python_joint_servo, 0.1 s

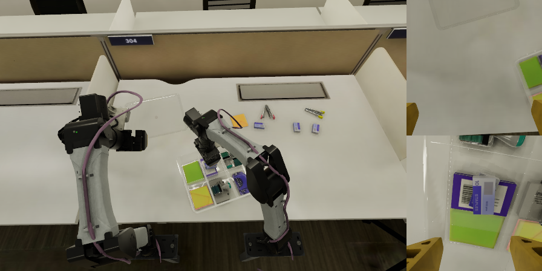R joints 37 116 101 -73 2 98, 317 6 121, 5 -1 -100, -88 -48 -4, 56. L joints 12 78 97 -83 7 12, 276 267 313, 46 -2 -89, -3 -100 1, 94. Camera -91 14 915, 54 1 -84, -2 -100 -2
right.servo_j([0.647, 2.021, 1.756, -1.272, 0.030, 1.718])
right.gripper.move(0.056)
left.servo_j([0.207, 1.353, 1.699, -1.453, 0.119, 0.202])
left.gripper.move(0.094)

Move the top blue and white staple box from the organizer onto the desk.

right.servo_j([0.651, 2.054, 1.726, -1.242, 0.016, 1.776])
